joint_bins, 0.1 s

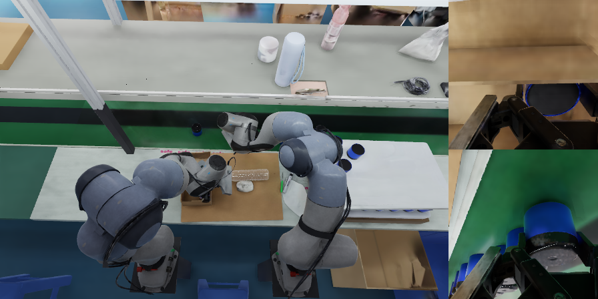R joints 0 44 28 -101 -70 121 130, 636 -145 25, 29 -50 -82, 86 51 -1, 59. L joints 9 -3 -48 -160 13 148 -143, 281 110 54, -1 21 -98, -100 -4 1, 66. Camera -101 7 1218, 47 1 -88, 3 -100 1

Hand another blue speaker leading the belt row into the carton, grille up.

128 127 128 128 129 128 128 57 127 126 128 128 125 127 130 191
